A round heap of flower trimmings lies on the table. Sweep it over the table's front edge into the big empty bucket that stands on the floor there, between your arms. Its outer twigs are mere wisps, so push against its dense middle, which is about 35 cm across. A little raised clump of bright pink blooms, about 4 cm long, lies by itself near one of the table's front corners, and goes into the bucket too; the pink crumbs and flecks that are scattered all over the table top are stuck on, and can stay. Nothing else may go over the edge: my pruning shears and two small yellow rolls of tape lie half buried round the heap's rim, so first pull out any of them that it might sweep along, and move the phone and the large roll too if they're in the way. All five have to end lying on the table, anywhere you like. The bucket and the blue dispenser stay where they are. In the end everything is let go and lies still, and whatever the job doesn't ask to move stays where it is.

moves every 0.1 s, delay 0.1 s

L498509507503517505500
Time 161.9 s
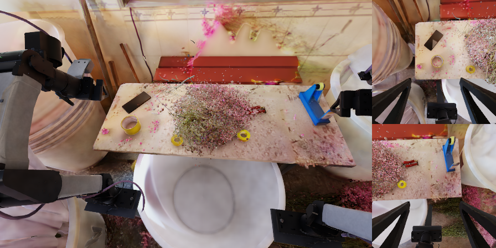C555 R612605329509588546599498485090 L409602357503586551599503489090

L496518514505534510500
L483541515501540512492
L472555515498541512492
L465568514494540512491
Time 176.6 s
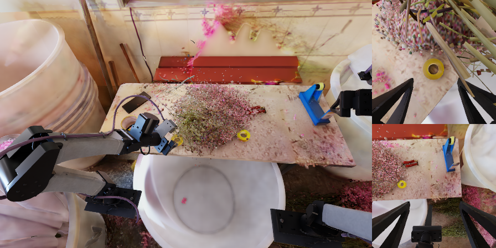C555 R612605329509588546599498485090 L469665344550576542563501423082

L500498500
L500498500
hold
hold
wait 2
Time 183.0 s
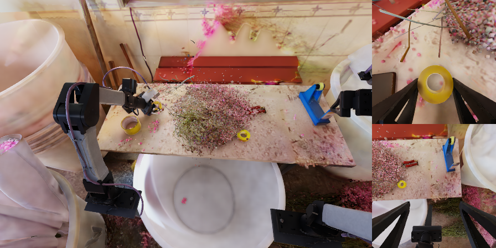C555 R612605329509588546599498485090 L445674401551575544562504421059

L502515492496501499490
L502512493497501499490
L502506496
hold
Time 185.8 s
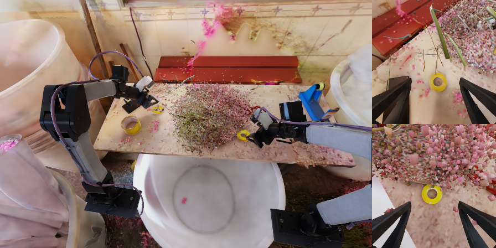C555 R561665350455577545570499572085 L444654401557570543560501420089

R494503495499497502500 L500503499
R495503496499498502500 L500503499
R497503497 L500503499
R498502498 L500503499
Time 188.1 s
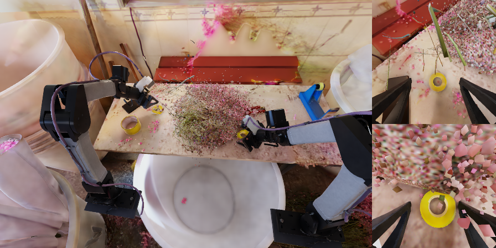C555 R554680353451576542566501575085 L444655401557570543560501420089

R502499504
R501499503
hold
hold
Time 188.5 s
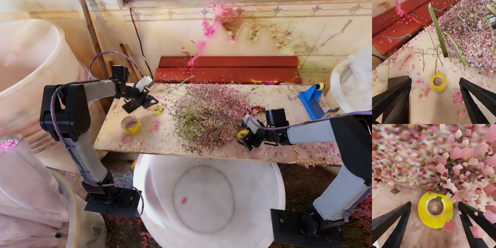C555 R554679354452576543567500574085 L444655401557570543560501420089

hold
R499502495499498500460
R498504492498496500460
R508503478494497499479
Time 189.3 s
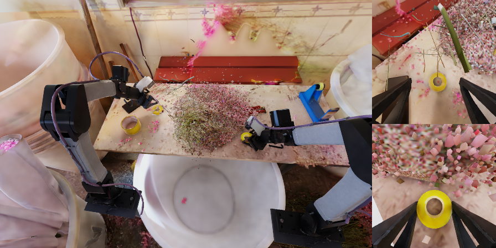C555 R559678349454579540569503573059 L444655401557570543560500420089

R502462497506497502490
R499477498504497502490
R498487498502497501490
R498490497502497501490
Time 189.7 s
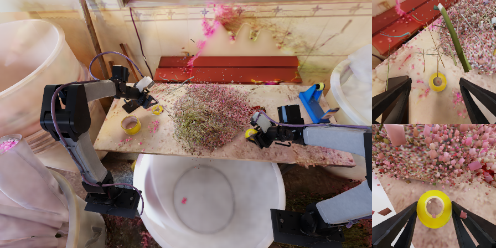C555 R561670348454578543569501572059 L444655401557570543560500420089

R498490499503497501490
R498489500504497502490
R497488501504497502490
R497490501503497502490
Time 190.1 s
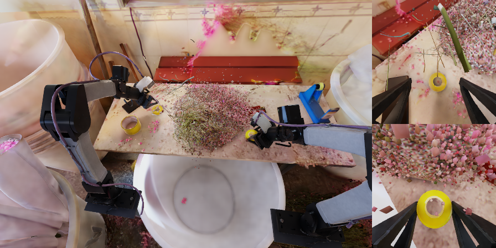C555 R561669347453578542569502573059 L444655401557570543560500420089

R498493500502498501490
R499497500
hold
hold
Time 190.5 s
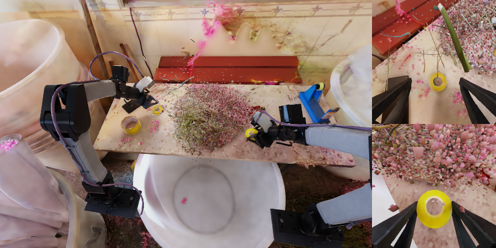C555 R560667348452576543567501574059 L444655401557570543560500420089

hold
R510502492500494500490
R520504483500487500490
R540504489502491499490
R552502496503495499490
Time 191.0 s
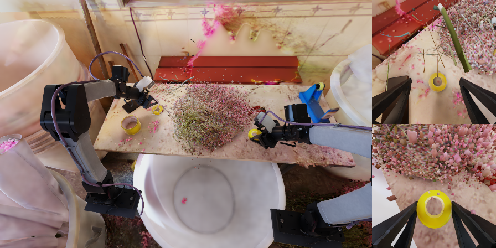C555 R565667346450576541564501576059 L444655401557570542560500420089

R549506504504499499490
R540511508504500499490
R521526500500499501490
R508536494497498502490
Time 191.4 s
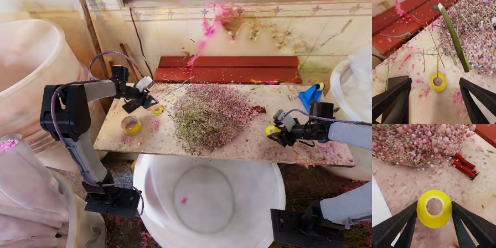C555 R583667349453574548567495574059 L444655401557570542560500420089

R500536491495498502490
R495536486493498503490
R495527487494499502490
R496520489495499502490
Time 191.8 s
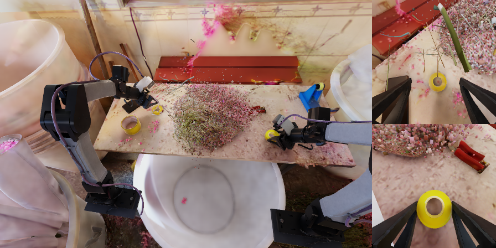C555 R584674349452575545566497575059 L444655401557570543560500420089

R496514491497499502490
R496513492497500502490
R496513491496500502490
R496514490495500502490
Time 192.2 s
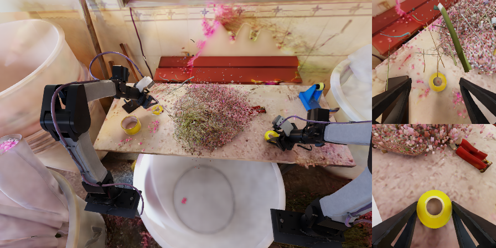C555 R584675348452575545566497575059 L444655401557570542560500420089

R496512491495500502490
R497507494497500501490
R498503497
hold
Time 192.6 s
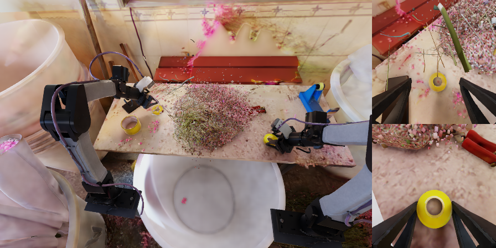C555 R584679346451576542565501576059 L444655401557570542560500420089

hold
hold
R498503492496500501522
R496505484492500502522
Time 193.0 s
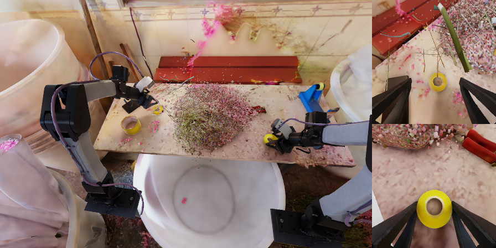C555 R584679346451576542565501576061 L444655401557570542560500420089

R497492485493499502517
R499478488495498501500
R497470483496493501500
R496465478496489501500
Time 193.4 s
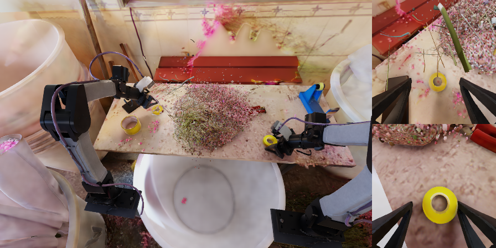C555 R582678342449578536565507576079 L444655401557570542560500420089

R503458483498487501500
R509453489500487500500
R509454510500485500500
R504458524500482500500
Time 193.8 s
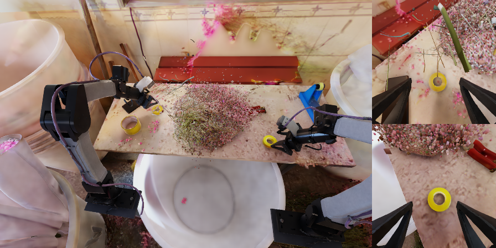C555 R585666341445577532557506582080 L444655401557570542560500420089

R494473541496478501500
R487490548492475501500
R482504555491474501500
R484508558493475501500
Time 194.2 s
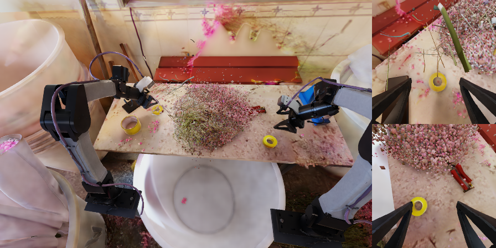C555 R585658362441577523540503592080 L444655401557570542560500420089

R488513551495480501492
R491516543496484500492
R493514528497489500493
R495511523500492499500
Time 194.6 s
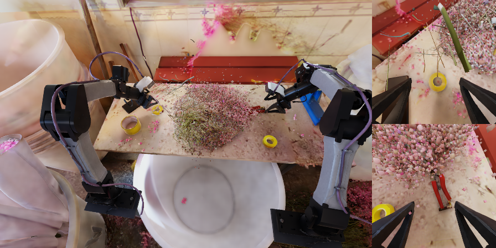C555 R583663386438577514522500598072 L444655401557570542560500420089

R496505506498495500500
R497501497497496500500
R496500489495497500500
R497500490495498500500
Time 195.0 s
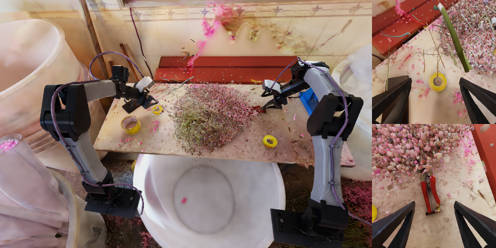C555 R582665392438577514518497598071 L444655401557570542560500420089

R497501491495498500500
R497501492496498500500
R497502493497498500500
R498502494
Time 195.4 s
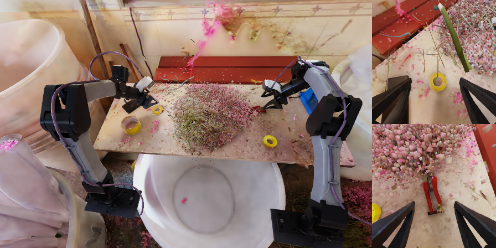C555 R582665391438577511517499599071 L444655401557570542560500420089

R499502496
R500502498
R501502500
R501502500
